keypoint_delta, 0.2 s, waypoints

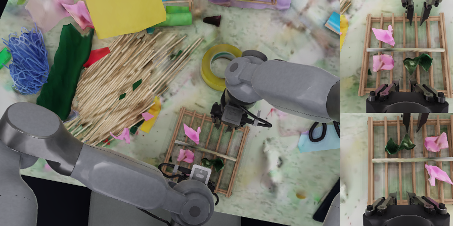R 143 1201 239, -6 98 -16, -95 -1 30, 22. L 74 1202 113, 10 94 33, 95 0 -30, 22. Camera 1225, 0 97 23, 100 0 0

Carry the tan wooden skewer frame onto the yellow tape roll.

R501508497493500502511501496 L501507500491500504509500498
